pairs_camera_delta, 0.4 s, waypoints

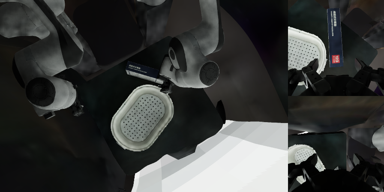R -250 -1 965, -1 3 100, -46 -89 2, 85. L 84 -85 1085, -33 -6 94, 33 -94 5, 85. Camera 1252, 0 -5 -100

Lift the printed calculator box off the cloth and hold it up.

L: position x=-20 y=-2 z=+54 rotation rx=+0.1 ry=+0.0 rz=-3.1
